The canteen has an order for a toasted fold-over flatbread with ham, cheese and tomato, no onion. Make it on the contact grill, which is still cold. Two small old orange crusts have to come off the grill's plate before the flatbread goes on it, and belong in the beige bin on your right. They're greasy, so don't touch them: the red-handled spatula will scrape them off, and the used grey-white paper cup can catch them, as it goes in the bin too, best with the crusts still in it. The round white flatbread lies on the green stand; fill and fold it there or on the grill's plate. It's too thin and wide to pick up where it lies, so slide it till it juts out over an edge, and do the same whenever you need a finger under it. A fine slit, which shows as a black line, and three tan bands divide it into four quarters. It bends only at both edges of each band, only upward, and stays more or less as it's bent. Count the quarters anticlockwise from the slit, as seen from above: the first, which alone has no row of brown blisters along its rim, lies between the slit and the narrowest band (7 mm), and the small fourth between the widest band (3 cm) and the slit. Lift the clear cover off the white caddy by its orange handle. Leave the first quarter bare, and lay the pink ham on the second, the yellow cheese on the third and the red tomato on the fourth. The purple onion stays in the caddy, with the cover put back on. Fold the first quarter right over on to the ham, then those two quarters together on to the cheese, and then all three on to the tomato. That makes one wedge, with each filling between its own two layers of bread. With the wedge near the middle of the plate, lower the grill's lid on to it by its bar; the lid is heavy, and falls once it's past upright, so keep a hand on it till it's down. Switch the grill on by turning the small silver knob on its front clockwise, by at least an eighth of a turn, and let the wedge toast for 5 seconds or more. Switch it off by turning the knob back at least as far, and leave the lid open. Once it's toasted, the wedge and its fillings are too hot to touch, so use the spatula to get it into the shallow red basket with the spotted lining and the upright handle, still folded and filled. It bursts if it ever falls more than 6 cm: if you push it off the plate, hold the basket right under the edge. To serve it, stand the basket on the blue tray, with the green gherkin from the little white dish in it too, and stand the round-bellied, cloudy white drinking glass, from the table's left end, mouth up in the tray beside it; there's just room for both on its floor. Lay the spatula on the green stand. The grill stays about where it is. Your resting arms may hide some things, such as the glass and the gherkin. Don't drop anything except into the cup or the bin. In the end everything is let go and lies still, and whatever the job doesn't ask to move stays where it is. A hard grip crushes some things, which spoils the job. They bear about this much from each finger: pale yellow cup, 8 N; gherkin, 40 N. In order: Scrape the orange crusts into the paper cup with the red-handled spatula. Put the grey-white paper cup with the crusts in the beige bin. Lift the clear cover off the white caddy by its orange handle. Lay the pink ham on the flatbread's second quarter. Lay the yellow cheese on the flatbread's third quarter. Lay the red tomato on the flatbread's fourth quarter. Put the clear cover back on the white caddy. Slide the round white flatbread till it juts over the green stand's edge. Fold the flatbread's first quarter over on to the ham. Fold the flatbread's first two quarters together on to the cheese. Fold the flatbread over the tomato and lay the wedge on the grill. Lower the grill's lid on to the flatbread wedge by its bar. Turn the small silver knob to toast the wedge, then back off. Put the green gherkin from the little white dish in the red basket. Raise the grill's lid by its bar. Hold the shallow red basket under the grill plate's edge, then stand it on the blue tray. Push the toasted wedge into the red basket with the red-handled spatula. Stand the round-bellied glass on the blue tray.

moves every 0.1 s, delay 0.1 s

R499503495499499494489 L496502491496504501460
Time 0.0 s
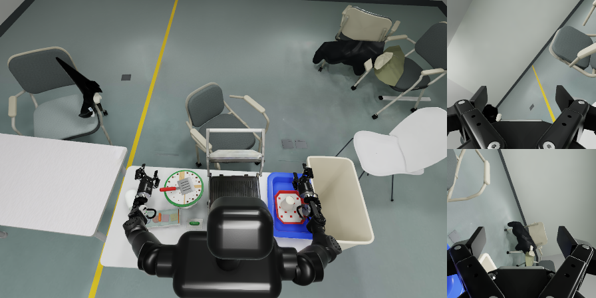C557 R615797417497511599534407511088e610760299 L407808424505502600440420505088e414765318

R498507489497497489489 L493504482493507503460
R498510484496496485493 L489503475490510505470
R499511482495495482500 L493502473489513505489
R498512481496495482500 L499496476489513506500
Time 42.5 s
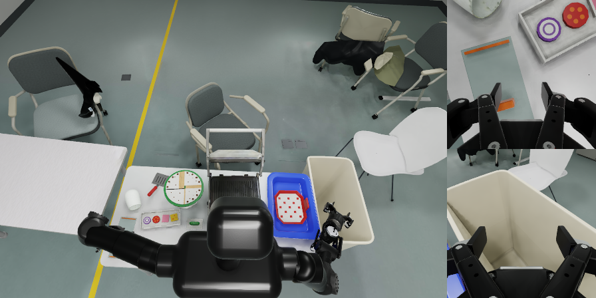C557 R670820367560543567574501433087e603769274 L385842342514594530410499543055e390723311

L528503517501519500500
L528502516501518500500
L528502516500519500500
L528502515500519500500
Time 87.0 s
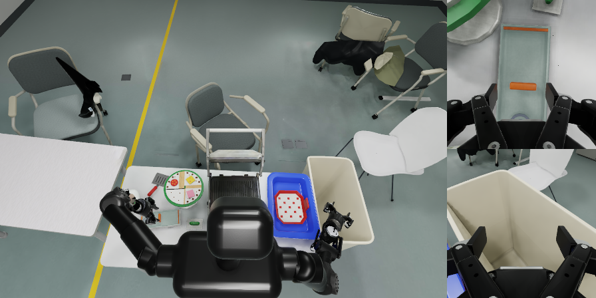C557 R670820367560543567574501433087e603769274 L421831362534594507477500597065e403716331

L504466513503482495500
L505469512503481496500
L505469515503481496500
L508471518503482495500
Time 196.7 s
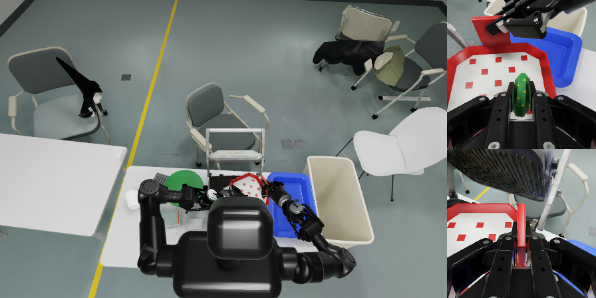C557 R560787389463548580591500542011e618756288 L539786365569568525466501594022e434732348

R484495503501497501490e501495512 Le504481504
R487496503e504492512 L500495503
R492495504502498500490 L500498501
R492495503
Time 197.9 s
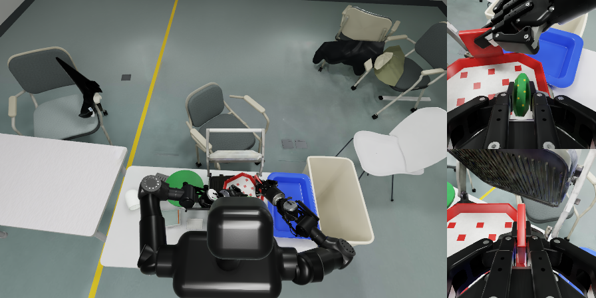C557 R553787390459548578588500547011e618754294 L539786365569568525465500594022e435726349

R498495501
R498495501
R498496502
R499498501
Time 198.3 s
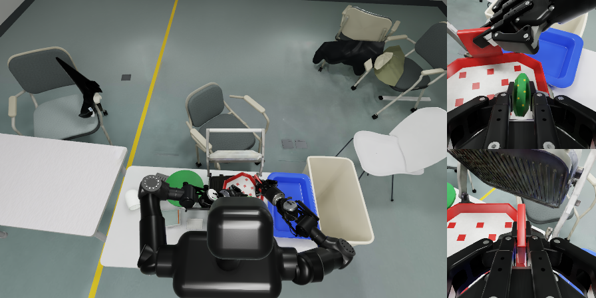C557 R552786391459547578588500547011e618754294 L539786365569568525465500594022e436726350

hold
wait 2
L506508501
L510514501
L511516499
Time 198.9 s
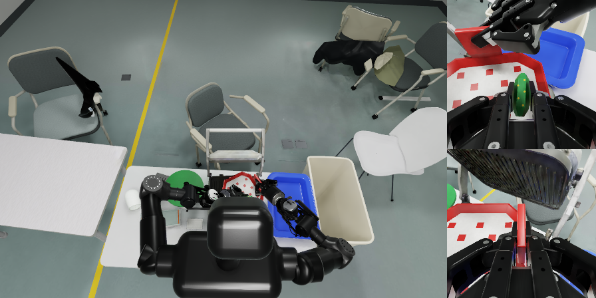C557 R552786391458547578588500547011e618754295 L541789366569568526465500594022e437727350

L507509499
L504508499
L504509500
L504510500
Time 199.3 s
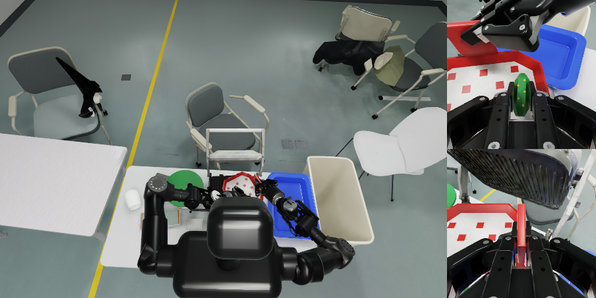C557 R552786391458547578588500547011e618754295 L543793366569568525465500594022e440730350

L503507499
L501506499
L500506500
L500506500
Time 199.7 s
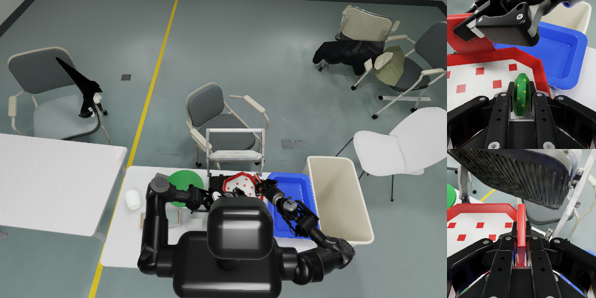C557 R552786391458547578588500547011e618754295 L544795366569568525465500594022e442731350

L500506499
L500505499
L500503500500501500514
L500501500500501500511
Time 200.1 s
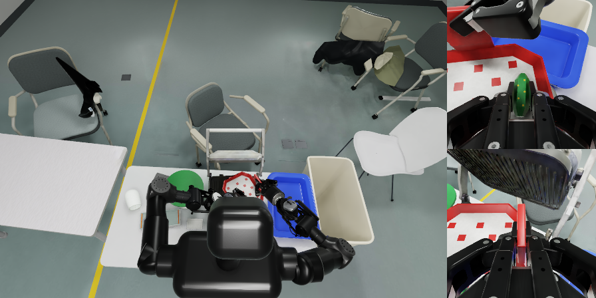C557 R552786391458547578588500547011e618754295 L544797366569568525466501594026e442732350

L500500500500500500506
hold
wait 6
L494487498
L489473496
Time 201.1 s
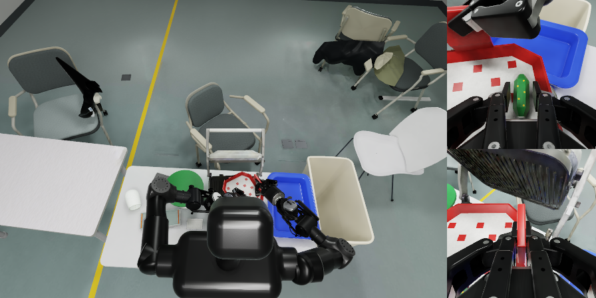C557 R552786391458547578588500547011e618754295 L544796365569568524466501594033e440731350

L489474500
L480482501
Re504492504 L470486500
Re505491505 L465486501
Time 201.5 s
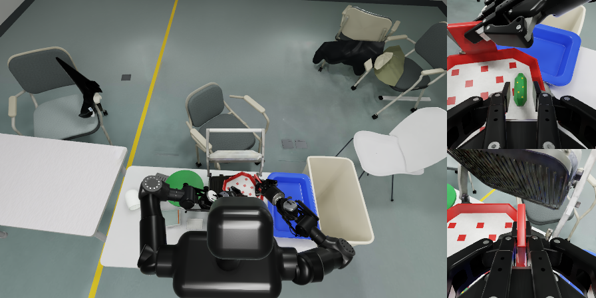C557 R552786390458547578588501547011e618753295 L536787364569568524466501594033e432726348

R501498502 L464495502500499501513
L464505504501498501513
L464511504500498501508
R511501497500502501490 L465515503500497500500
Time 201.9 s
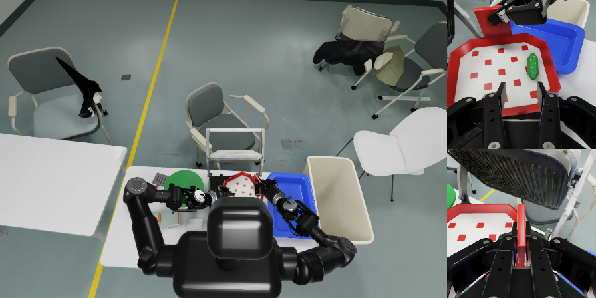C557 R552786391458547578588500547011e620751294 L522788365568569526465500594045e420723344

R524501494500505501490 L466517505501497500500
R531504491499507499490 L467520503500497501500
R520503494499505499490 L480512503
R522503494499505500490e510488489 L481511501499498501500
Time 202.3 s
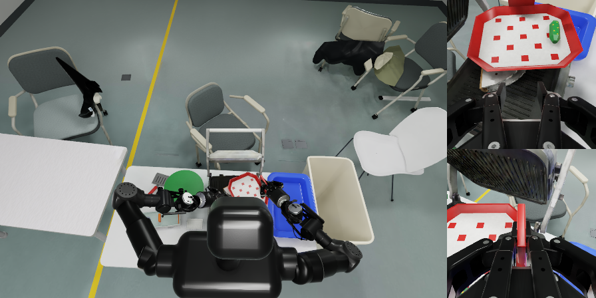C557 R561786388464547581591500541011e623749289 L510794367566569530461498592045e412724339

R531502492500507500490e513484484 L475514502500498501500
R539504490500508499490 L468518503500497501500
R526504492499505500490 L478512503
R526504492499505499490 L476511504500497501500
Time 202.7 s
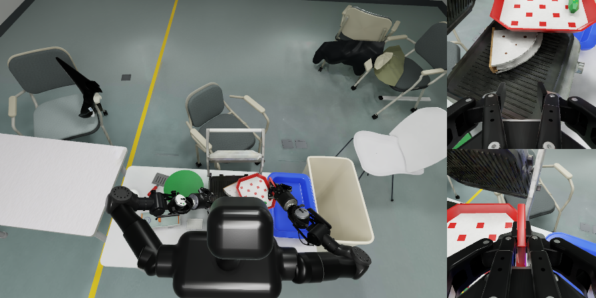C557 R572787385471546584595501532011e627744283 L501799368565569532458497591045e407725335

R531502491500507500490 L472513503501497501500
R537504489499509500490 L466516504500496502500
R525504492499506499490 L476511503500497502500
R526504492499505499490 L475509502501497502500
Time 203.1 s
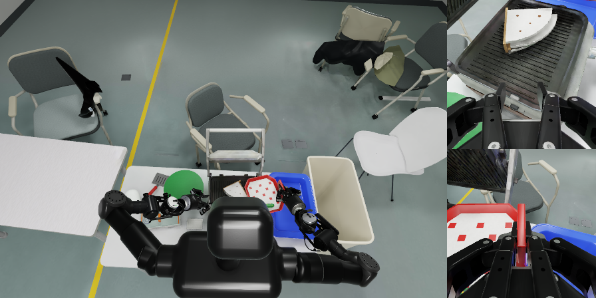C557 R584787382479546586597501523011e629738277 L490804370562570535455495589045e402724330

R532502491500507500490 L470509501501497502500
R538504489499508499490 L465511501500496502500
R526505492499506499490 L476508502501497502500
R523507493499506497490 L474507501501497502500
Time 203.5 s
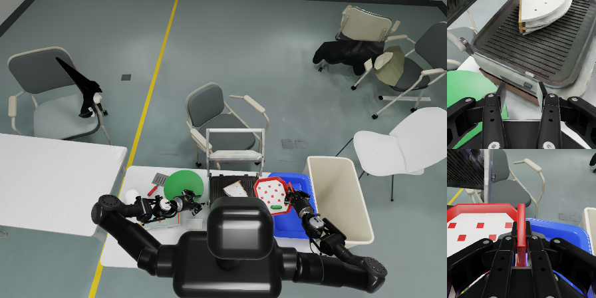C557 R595787379487546588599501514011e631734273 L480808371558571539451492587045e398723325

R526509492500508495490 L468506500502497502500
R530511491500509494490 L460508500502496504500
R518508494499506497490 L475506500501497502500
R505510497499504496490 L475504499501497502500
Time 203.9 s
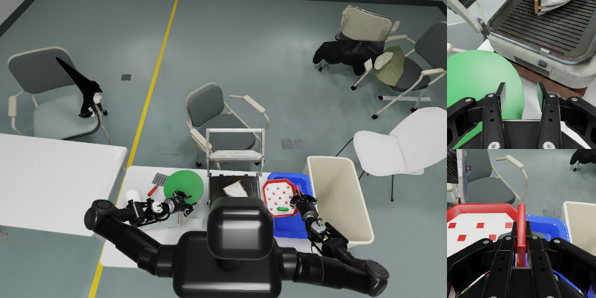C557 R605790376499546589600494504011e630734271 L468810372554571544448488584045e394721320

R499514499500503494490 L469504497501497503500
R495515500501503494490e490527498 L461506498502496504500
R498509500500503497490e491521496 L475504499502498502500
R495509499 L475504498501497503500
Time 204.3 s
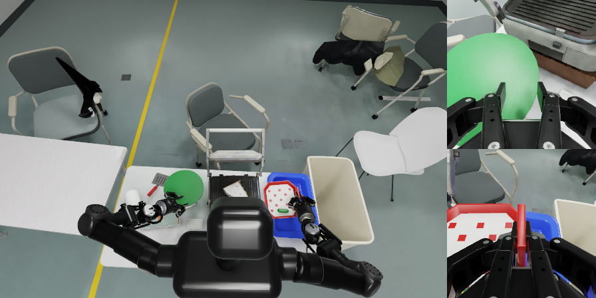C557 R604795376506546589599486500011e628740270 L456811372550572548445483582045e391719314

R495512499 L469504498502497503500
R494515499500501499490 L461506499503496504500
R497508501e492514496 L474505498502497503500
R498503501e494510494 L475506499502497504500
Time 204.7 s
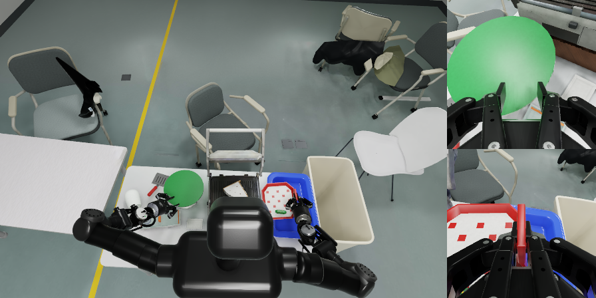C557 R602799376507545589599485500011e626745270 L445813371545572553442478579045e390718310

R500502499 L468507502503497505500
R500502498 L461509502503496506500
L476506501502497504500
Re496505494 L477509503502497505500
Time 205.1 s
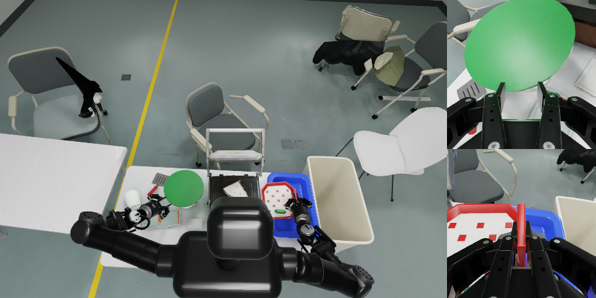C557 R602799376508545589599485499011e624747268 L434815373538572558440471575045e389718308

Re495507493 L471512507503496507500e499508499
R499501499 L467516508503495508500e500511501
L479513501501497505500
L483514506502498505500
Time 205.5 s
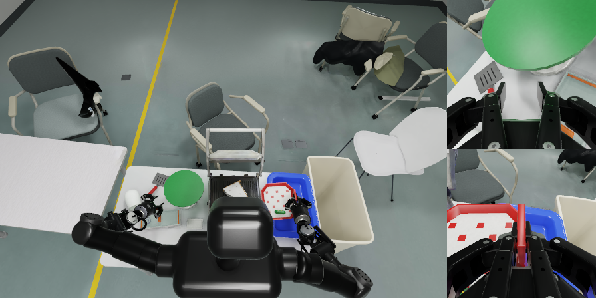C557 R602799375507546589599485499011e623749267 L423820376528573563439463570045e389721309

L478518513503496508500
Re494508493 L475522514503495509500
Re493508493 L486514507501498505500
R499502499 L488516509501498505500
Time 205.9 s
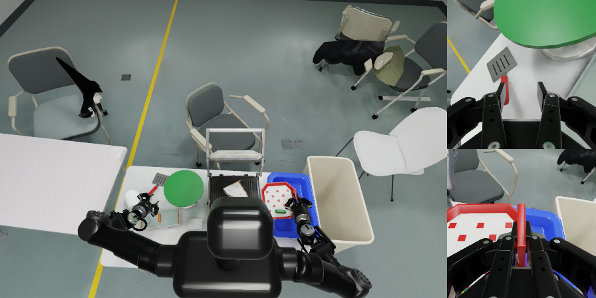C557 R602799376508546589599485499011e622750266 L415826381518572567440454565045e391727313

L484519514502497507500
L485519513502497508500
L489515511501497506500
Re494506494 L495510506500498503500
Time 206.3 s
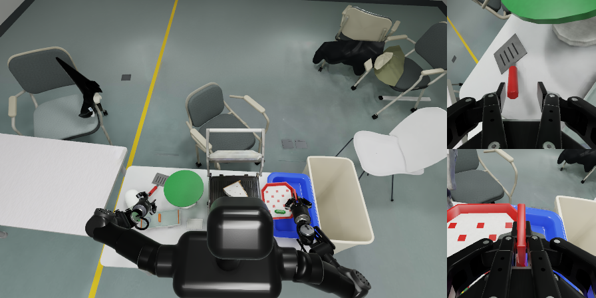C557 R602799376508545589599485499011e621751266 L408833387507571570442446561045e393732317

Re494507494 L496508506501499503500
L493508507501499503500
L494508506501499503500
L496506505501499503500
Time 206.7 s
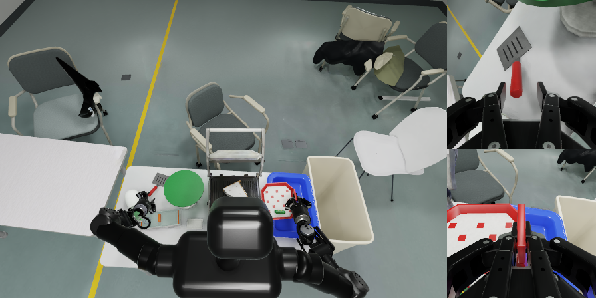C557 R602799376508546589599485499011e620752265 L406836389503570571443443559045e395735319

L497505504
L497504504500499501500
L497504503500499501500
Re495505496 L497505503500499502500
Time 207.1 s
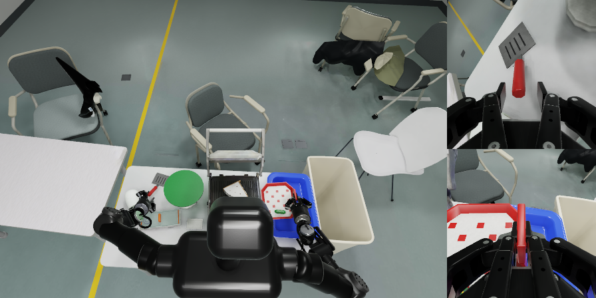C557 R602799376508546589599485499011e620753265 L405837391501570572443441558045e396737320

Re495505495 L496505503
L498502502
hold
hold
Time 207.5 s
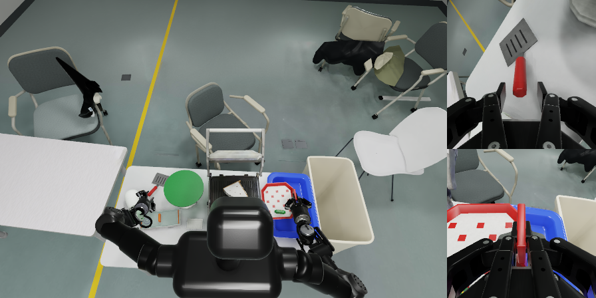C557 R602799376508546589599485499011e619753264 L404838392499569572444440557045e397739320

hold
hold
hold
hold
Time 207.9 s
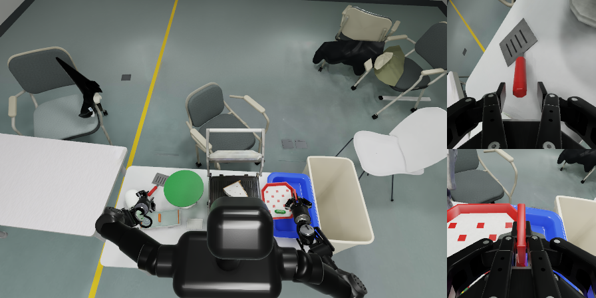C557 R602799376508546589599485499011e619754264 L404838392499569572444440557045e398739321

hold
L500506506
L499512513
L502514514
L503512510
